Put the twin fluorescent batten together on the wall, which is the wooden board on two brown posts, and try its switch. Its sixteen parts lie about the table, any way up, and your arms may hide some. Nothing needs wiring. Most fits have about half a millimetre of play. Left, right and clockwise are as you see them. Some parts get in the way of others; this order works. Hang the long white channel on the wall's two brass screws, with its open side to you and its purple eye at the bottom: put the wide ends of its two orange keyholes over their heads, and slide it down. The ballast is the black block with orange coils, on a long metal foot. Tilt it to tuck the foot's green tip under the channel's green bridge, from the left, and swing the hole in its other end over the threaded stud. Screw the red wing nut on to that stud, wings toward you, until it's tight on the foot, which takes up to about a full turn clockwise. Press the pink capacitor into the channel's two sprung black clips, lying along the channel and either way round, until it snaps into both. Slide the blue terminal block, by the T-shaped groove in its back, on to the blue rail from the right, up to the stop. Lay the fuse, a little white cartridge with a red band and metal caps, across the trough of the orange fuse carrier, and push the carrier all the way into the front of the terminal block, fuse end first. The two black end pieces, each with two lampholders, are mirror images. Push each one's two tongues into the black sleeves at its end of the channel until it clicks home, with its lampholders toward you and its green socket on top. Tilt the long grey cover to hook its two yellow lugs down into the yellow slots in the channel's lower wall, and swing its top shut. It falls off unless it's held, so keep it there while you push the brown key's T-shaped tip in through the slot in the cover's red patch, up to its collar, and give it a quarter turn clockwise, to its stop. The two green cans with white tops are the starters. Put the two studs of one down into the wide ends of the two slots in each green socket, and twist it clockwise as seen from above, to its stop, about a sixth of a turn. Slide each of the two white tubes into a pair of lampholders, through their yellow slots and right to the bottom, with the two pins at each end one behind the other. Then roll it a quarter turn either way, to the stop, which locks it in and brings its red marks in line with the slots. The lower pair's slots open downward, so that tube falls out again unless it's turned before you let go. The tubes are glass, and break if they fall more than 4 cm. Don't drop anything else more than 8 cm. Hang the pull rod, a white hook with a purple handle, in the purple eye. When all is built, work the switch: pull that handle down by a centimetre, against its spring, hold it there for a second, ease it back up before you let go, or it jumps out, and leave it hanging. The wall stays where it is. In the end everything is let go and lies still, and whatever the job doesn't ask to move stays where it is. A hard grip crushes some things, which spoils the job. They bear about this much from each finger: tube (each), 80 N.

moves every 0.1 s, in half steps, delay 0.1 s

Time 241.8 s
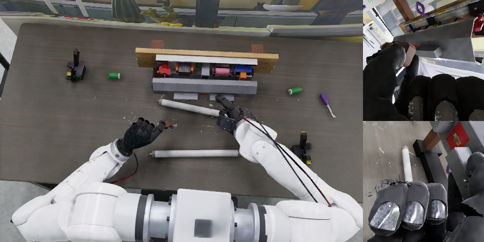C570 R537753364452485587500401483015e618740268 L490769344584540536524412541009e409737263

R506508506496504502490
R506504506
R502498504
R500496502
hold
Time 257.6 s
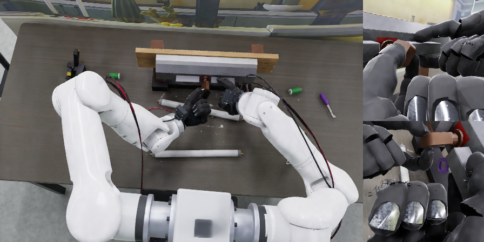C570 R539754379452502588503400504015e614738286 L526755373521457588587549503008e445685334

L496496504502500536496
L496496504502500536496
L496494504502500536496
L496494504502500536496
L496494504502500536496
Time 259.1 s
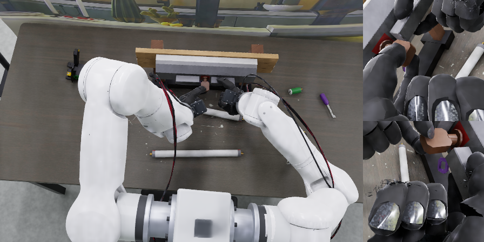C570 R539754379452502588503400504014e614738286 L525754373549490587511599505008e472648323

L500494504504500534496
L500494504502500528496
L500494504501500514496e506496494
L500494504e488502505
L500496504
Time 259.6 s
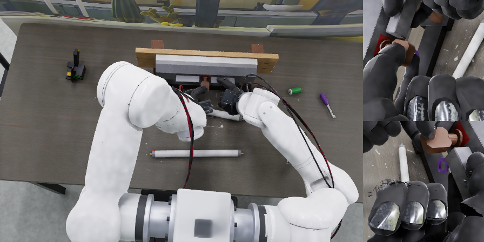C570 R539754379452502588503400504014e614738286 L525754373550500587489599506008e482644317

L500496504
L500496504
L500496504
L500498504
L500498504
R500500500500500500515 L500498504502500500518
R500500500500500500515 L500498502500500500518
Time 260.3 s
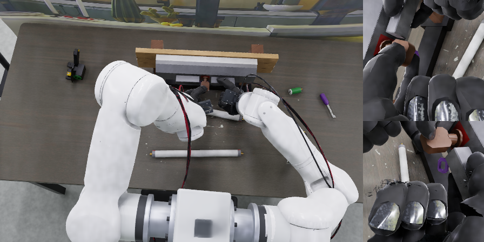C570 R539754379452502588503400504015e614737286 L525754373550500587489599506008e481644318

R500500500500500500512 L500498502500500500510
R500506498e510490503 Le490502505
R511506481e527480490 L483500487e480498505
R518504467 L470502476
R518506463 L468502474
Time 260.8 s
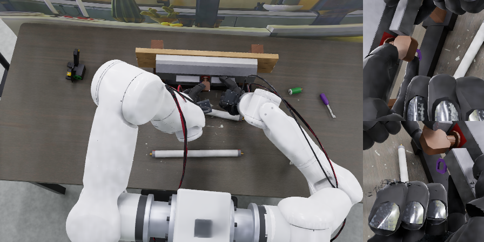C570 R540753378453501588503400503024e617735285 L523753372550499587489599507019e479644318

R509508475 L481498487
R509508479e527476490 L483498489
R509508477e530472492 L483498489
R511508477 L483500487
R507508480 L487500489
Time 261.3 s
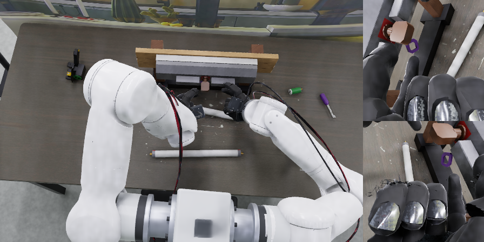C570 R543752373453501588503400503024e623731281 L518753369550500587489599507019e476642318

R507510482 L487498491
R507508482 L485498491
R507508482e522476493 L485498491
R505508486e520474497 L490500493
R504510492 L496500496
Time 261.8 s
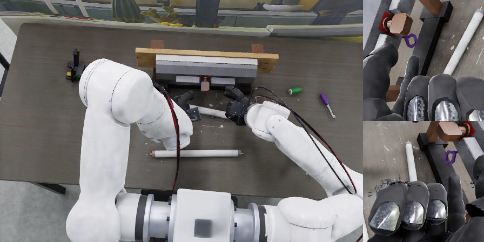C570 R544752370453501588503400503024e626728279 L515753366550500587489599506019e474641318

R500510494
R502508494
R502508496
R500508496
R500506496
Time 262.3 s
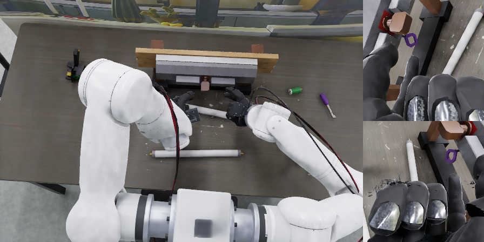C570 R544753369452501588503400503024e627727279 L514753366550500587489599506019e474641318

R502504498
hold
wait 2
R513512491501512512539 L482490503501490488540
R525520482501522524539 L466480504503480476540
R533530474502526526519 L454490503502474472523
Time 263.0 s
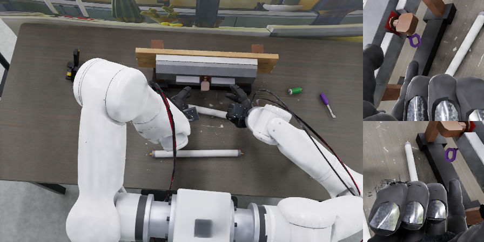C570 R546754368457498590509400502052e628726276 L513751367546495589495600508047e470642319

R533528474502526526500 L452502505502474472506
R531528474502526526500 L451516511500474472500
R533528476502526526500 L447526515500474470500e448548529
R533530474502526528500 L447532517502472470500e456552527
R533530474502526528500 L447532519502474474500
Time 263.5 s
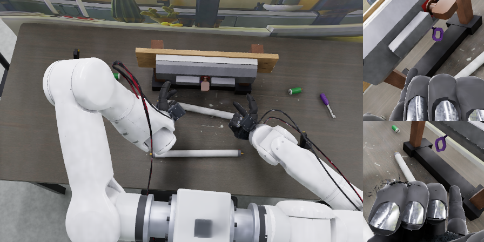C570 R554760363482488598533406494062e633724262 L501751370522483596519597513061e452651325

R531530474502526526500 L445532521502474474500
R531528474502526526500 L445532521502472472500
R533528474500526528500 L445532521502472470500e456552509
R535530476500526526500 L447532521502474470500e468544504
R535530478502526526500 L447530521502474474500
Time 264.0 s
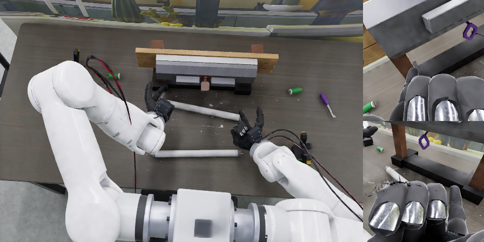C570 R562766357509485598554417482062e633724252 L488758376494477597540589523061e439665328

R531530476502528528500 L445532521500472474500
R533530476502528528500e477522451 L449528521502474470500
R533528476502526528500 L447528523504474470500
R535530476502528526500 L447530521502472472500e467544492
R533528478502528526500 L447530521502472472500
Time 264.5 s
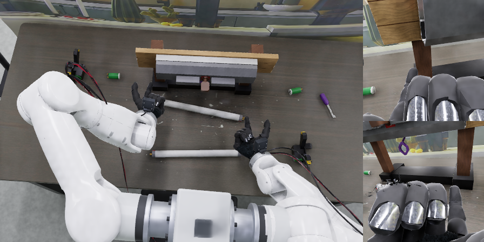C570 R571773351539488592567435464062e628727240 L474765383463480591555574538061e427678327

R533528478502528528500 L449526523504474472500
R533526478502526528500 L447528523504472472500
R533528476502526528500 L447528521504472472500
R533528478502528528500 L447528521504474472500
R533528478502528528500 L447528523502474472500
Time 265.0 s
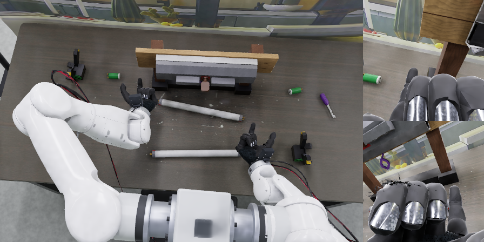C570 R578779347559498581570452448062e621731231 L463770388442488580561558553061e422686324

R533526478502528526500 L447526523502474472500
R533526478502528526500 L449526523504474472500
R533524478504526528500e449516459 L447528521504472472500
R533524478504526528500e445516459 L447528521504472472500
R537526476502530528500 L447526523504474472500
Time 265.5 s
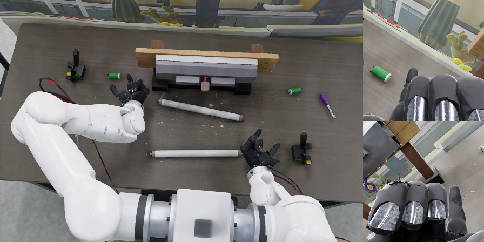C570 R586785341575514565565470430062e611736222 L450776394424504565560540569061e418693321

R535526478502528528500 L447526523502474472500
R535524480504528526500 L447526523502472472500
R535524478504528526500e428514466 L447526523504472472500e487530485
R533524478504528528500e416514463 L447526521504474472500e489530485
R537526476502528528500 L445528519504474470500
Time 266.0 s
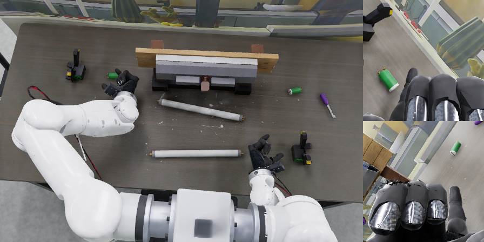C570 R594792336583532546552487415062e597739215 L437782400414523546551523583061e415699318

R537524478502528528500 L449526523504474472500
R535524478504528526500e419510483 L447526523504474472500
R535524478504528526500e405510486 L447528523504474472500
R537526476502528526500 L447536525504474474500
R535518480501524522500 L454540527503476476500
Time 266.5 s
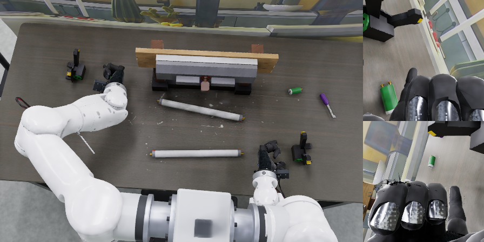C570 R602798331581553526531500405062e579741210 L424788406415544527534508594061e415704316

R523512487503518516500e436506502 L467534520501484482500
R512504495502508508500e432504504 L475528518503488488500
R506502498 L479528515501490490500
R506498500 L485526511499492490500
Re458502507 L485520509502492492500
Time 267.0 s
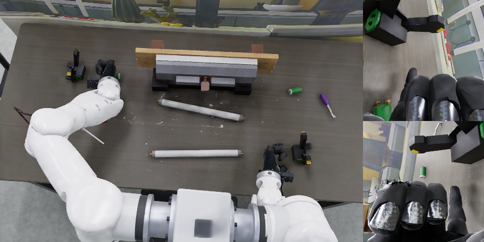C570 R606801328577560519522503402062e568742211 L417796411419555518523503597061e418710317

Re446502509 L488518507502494494500
R504500500 L492516506500496496500
L492514504500496496500
Re455500511 L494514504500496496500
Re445500513 L492514504500496494500
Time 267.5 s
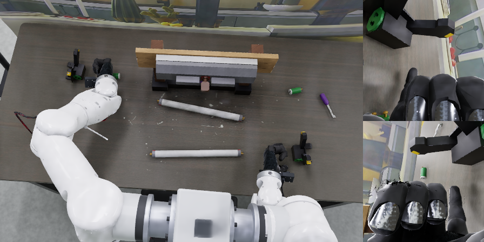C570 R606800329578560520522504402062e563742212 L414799413420559515519501598061e420712318

L494512504502496496500
L496508500
L502506498
L502504498
hold
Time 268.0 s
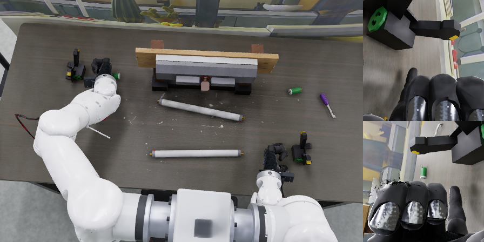C570 R606800328578560519521504402062e558742213 L413800414421560514517500599061e421714318

hold
hold
hold
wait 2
L480504503
L466508506
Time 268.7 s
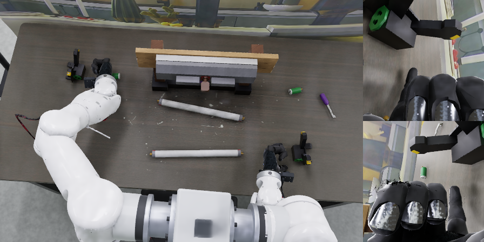C570 R606800328578560519521504402062e557742213 L412801414422561514517500599061e421714318

L460508506
L476504503
L484504503
L484506503
L480506501
